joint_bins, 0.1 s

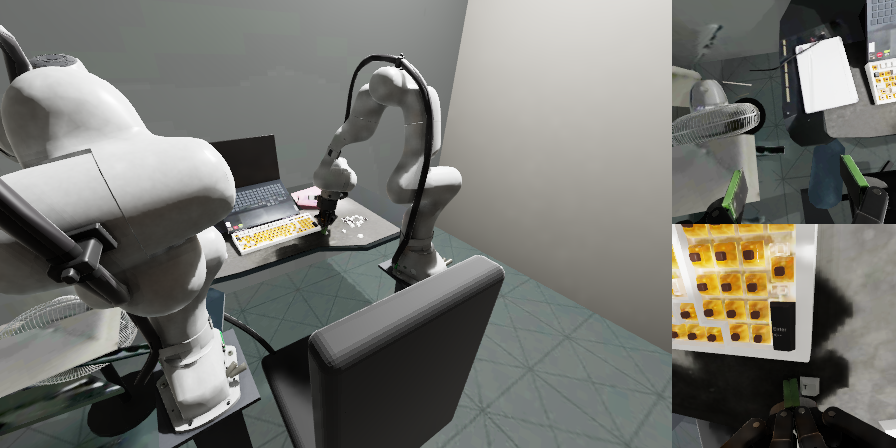R joints -15 17 31 -150 24 166 -15, 408 -232 20, -3 25 -97, 13 -96 -26, 0. L joints 4 -63 6 -160 1 127 11, 353 437 404, 49 -1 -87, -3 -100 -1, 87. Camera -575 334 689, 73 -47 -49, -54 -84 0

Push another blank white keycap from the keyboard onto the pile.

123 127 126 128 128 125 122 0 128 128 128 128 128 128 128 254
